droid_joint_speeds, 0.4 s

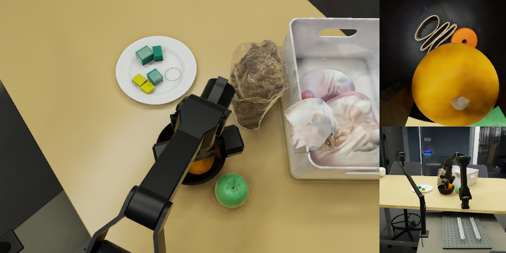R joints 24 102 75 -63 0 -39, 293 126 77, 0 0 -100, 89 -45 0, 72. Camera 151 2 764, 25 27 -93, 75 -66 1

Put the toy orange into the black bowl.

[0.00, 0.05, -0.15, 0.21, 0.00, 0.00, 0.23]
